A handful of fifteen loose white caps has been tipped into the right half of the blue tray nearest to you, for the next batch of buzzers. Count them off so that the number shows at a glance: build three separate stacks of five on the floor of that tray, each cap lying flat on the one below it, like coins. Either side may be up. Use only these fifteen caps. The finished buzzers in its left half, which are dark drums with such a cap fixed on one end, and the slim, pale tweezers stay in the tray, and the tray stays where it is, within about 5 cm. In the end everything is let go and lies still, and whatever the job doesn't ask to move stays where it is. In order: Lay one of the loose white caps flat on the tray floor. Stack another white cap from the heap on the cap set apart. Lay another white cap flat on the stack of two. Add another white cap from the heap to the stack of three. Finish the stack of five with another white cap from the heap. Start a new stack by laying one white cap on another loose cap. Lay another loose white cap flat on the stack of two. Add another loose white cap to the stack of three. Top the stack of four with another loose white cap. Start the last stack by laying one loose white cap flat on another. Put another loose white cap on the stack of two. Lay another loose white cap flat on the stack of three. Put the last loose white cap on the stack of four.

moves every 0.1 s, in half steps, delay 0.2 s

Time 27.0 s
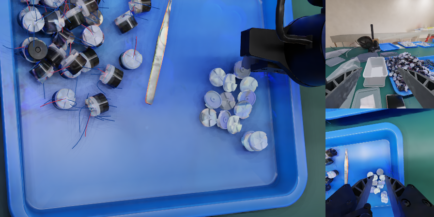C564 R611674285500600500600500495025e650543271 L499632308506526596600502493083e478605170

R502516500
R502530500
R502532498
R500528498
R500518500
R500510500
R498502502500500500484
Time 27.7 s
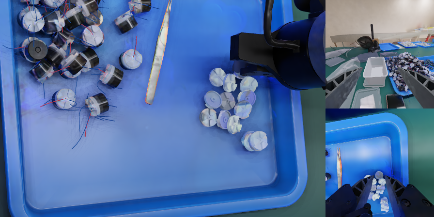C564 R611679285500600500600500495025e649547273 L499632308506526596600502493083e478605170

R498502502500500500484
R498500502500500500490
R500500502500500500491
R500500500500500500492
R500500500500500500492
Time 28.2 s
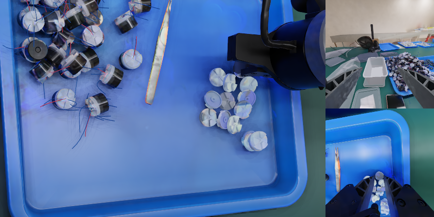C564 R611680285500600500600500495018e649548273 L499632308506526596600502493083e478605170

R500492500
R500484500
R502470500
R502458500
R504446490
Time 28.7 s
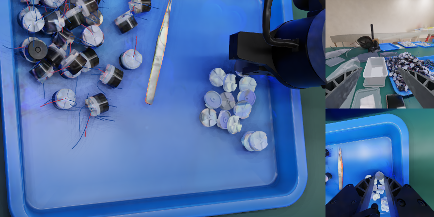C564 R611678285500600499600500495018e650546272 L499632308506526596600502493083e478605170

R505440476
R508460450
R511478433e544496448
R511494427e542508452
R505500434
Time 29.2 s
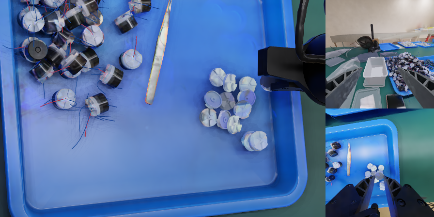C564 R612667278501600500600499496018e655539265 L499632308506526596600502493083e478605170

R504506454
R504510468
R503508486
R502504490
hold
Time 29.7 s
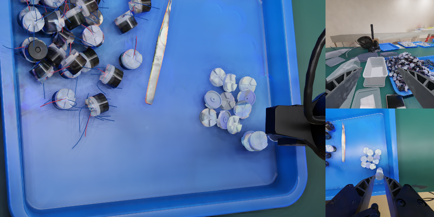C564 R614668267500600500600500495018e660541259 L499632308506526596600502493083e478605170

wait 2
R498512496
R498526496
R498528496
R500524496502500500490
R500514498502500500506
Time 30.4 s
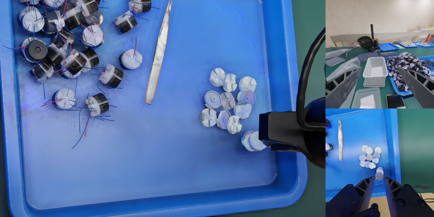C564 R614671266500600500600500495018e660543260 L499632308506526596600502493083e478605170

R500508498
hold
hold
hold
hold
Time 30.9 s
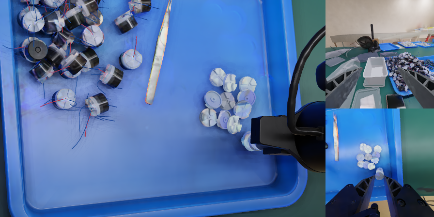C564 R614674265500600500600500495018e660546262 L499632308506526596600502493083e478605170

R500500500500500500514
R500500500500500500507
R500492500506486506500
R500482502513472511500
R497480516517462517500
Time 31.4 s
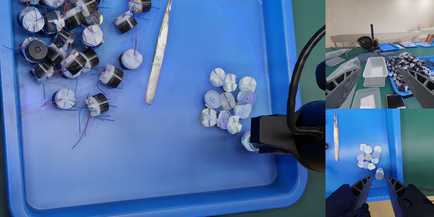C564 R614674266499600502600501497027e660545261 L499632308506526596600502493083e478605170

R492482538521458521500
R498490538523454521500
R501496528525452519500
R500506536523454519500
R494512550521454519500e504516502
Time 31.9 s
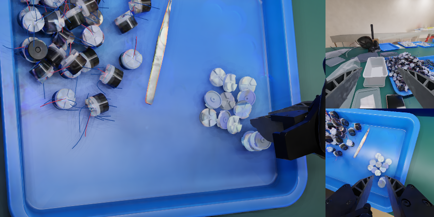C564 R611670272478596515592516536026e661539256 L499632308506526596600502493083e478605170

R500518540519460515500e506526504
R501522520517468513500
R502516504508484508500
R504508498
hold
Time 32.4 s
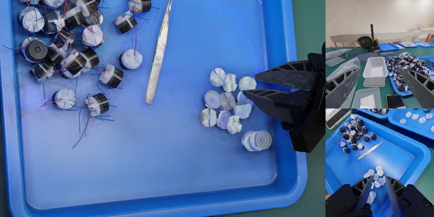C564 R609673280457588520570519569026e662543257 L499632308506526596600502493083e478605170

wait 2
R494514502
R488528507
R488528505
R490524500
R494516500
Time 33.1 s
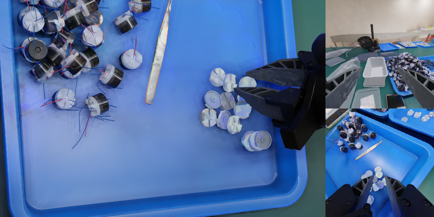C564 R608676282457588520570519569026e662546258 L499632308506526596600502493083e478605170

R496510498
R498504500500500500483
R500502500500500500483
R500500502500500498491
R500500500500500498492
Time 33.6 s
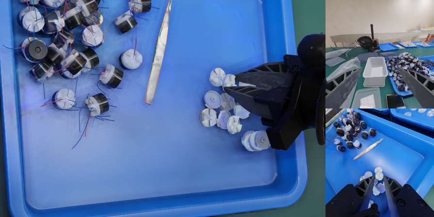C564 R607679281456588520570519569018e661549260 L499632308506526596600502493083e478605170

R500500500500500500492
hold
hold
R502492500491506484490
R504486498483512471490
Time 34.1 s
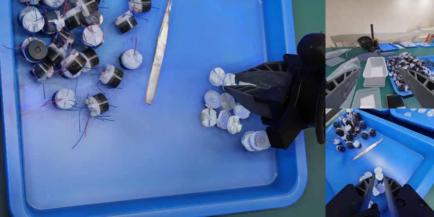C564 R607679282457588520570519569018e660549261 L499632308506526596600502493083e478605170

R490470504478512461490
R478458511476514457490
R469466515478510461490
R469482515482508465490
R480496509491502480490
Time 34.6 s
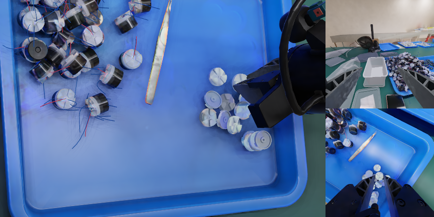C564 R607674282488599506583507555018e653542268 L499632308506526596600502493083e478605170

R488500503498496496490e488506511
hold
hold
hold
hold
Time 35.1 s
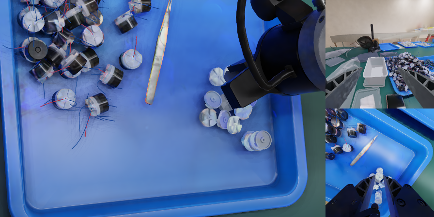C564 R604673283500600500585500553018e645542275 L499632308506526596600502493083e478605170

R500514502
R498526502
R498528498
R498524498
R498514498498500500506
R498508498
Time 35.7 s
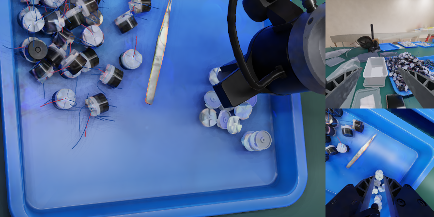C564 R604677283500600500585500553018e644545276 L499632308506526596600502493083e478605170

hold
hold
hold
hold
R498500500500500500514
R500500500500500500507
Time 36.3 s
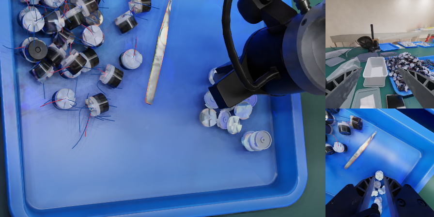C564 R604678283500600499585500553018e644546277 L499632308506526596600502493083e478605170

R500496500
R500494500
R502488500494526494500
R504486498486552491500
R496482500481572489500
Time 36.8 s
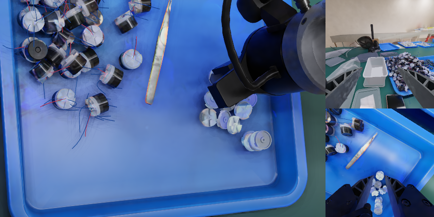C564 R604678283501600498587500550025e644546277 L499632308506526596600502493083e478605170

R494482494477586485500
R492486490477588485500
R491494488477588485500e556574465
R494498490479576487500e594634423
R495504482480572493500
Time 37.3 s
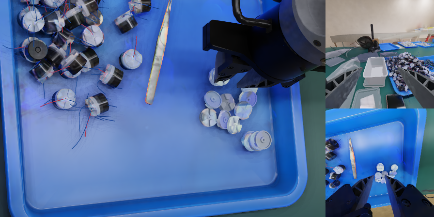C564 R603673280505597477598491483025e645550276 L499632308506526596600502493083e478605170

R501508480486544499500
R503510484492516502500
R502504494
hold
hold
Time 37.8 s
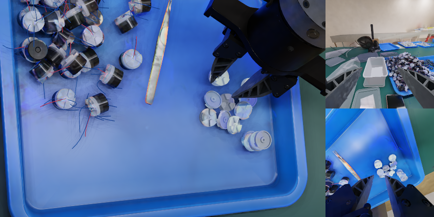C564 R601673279498594466584483449025e657570264 L499632308506526596600502493083e478605170

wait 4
R500514494500500498500
R499528488498500496500
R499530486
R500526490e499534488
R500516494e505532482
